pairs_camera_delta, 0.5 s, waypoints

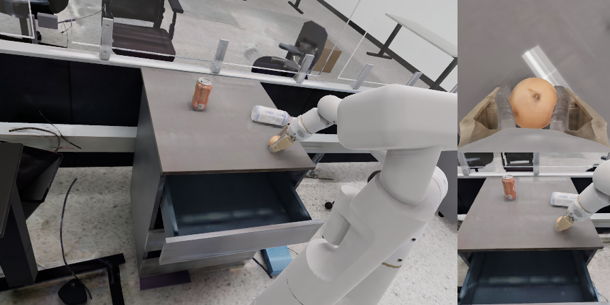R 183 -34 1182, -69 44 58, 28 -57 77, 50. Camera 700, 29 -71 -64

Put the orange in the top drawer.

position x=+8 y=-5 z=-16 rotation rx=+0.0 ry=+0.0 rz=-0.1 grip=-43
